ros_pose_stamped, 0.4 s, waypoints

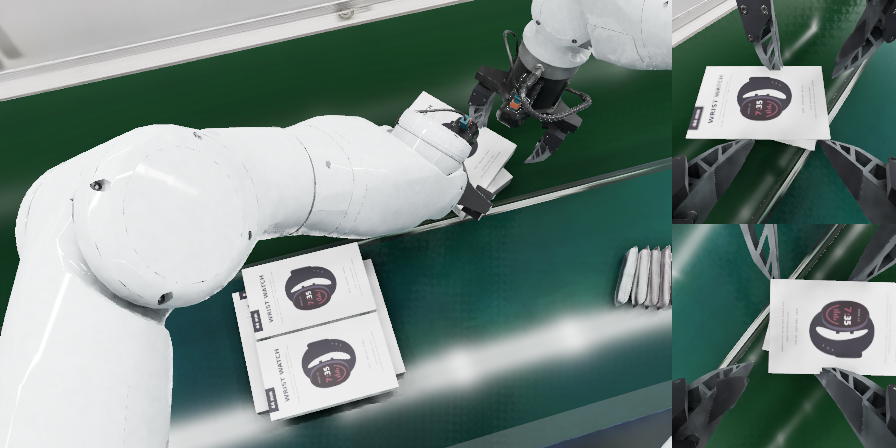R 479 -338 68, -9 12 -99, 80 60 0, 79. L 438 -232 61, 31 -42 -85, -80 -60 1, 78. Camera 96 28 787, 40 -11 -91, -27 -96 0
right_pose: {position: {x: 0.4785, y: -0.3382, z: 0.0682}, orientation: {x: -0.446, y: -0.892, z: -0.032, w: 0.068}}
right_gripper: {position: 0.0788}
left_pose: {position: {x: 0.4383, y: -0.2315, z: 0.0615}, orientation: {x: 0.862, y: -0.428, z: 0.243, w: 0.124}}
left_gripper: {position: 0.0783}

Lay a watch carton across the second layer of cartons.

right_pose: {position: {x: 0.4325, y: -0.2747, z: 0.0720}, orientation: {x: -0.486, y: -0.869, z: -0.046, w: 0.077}}
left_pose: {position: {x: 0.4147, y: -0.1833, z: 0.0756}, orientation: {x: 0.837, y: -0.475, z: 0.236, w: 0.136}}
left_gripper: {position: 0.0788}
